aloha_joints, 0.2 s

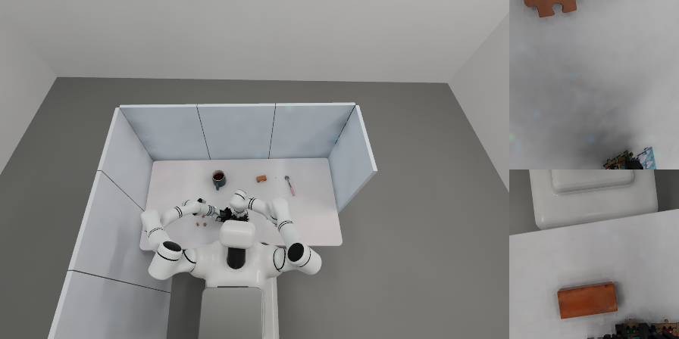R joints 74 123 -134 -46 -121 -75 65, 300 3 13, -1 0 -100, 7 100 0, 19. L joints -37 -93 145 69 85 35 102, 323 55 13, 10 -58 -81, 84 -38 38, 0. Camera -163 -49 1430, 50 -2 -87, 0 -100 2
[-0.642, -1.615, 2.536, 1.198, 1.478, 0.617, 1.786, 0.00, 1.295, 2.155, -2.336, -0.796, -2.108, -1.313, 1.143, 0.31]

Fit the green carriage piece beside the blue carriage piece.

[-0.642, -1.615, 2.536, 1.198, 1.478, 0.617, 1.786, 0.00, 1.301, 2.149, -2.336, -0.790, -2.101, -1.307, 1.140, 0.23]
